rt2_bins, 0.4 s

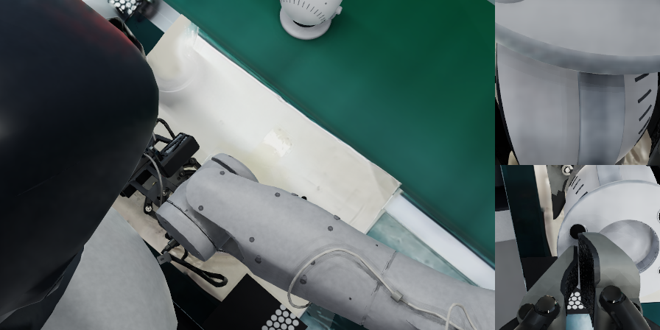R 211 5 163, 0 25 -97, 100 -1 0, 0. L 241 10 71, 1 -98 -19, -99 -3 12, 91. Camera 99 -205 1098, 23 21 -95, 66 -75 0

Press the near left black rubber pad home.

0 128 135 126 128 128 128 255 128 128 128 128 128 128 86
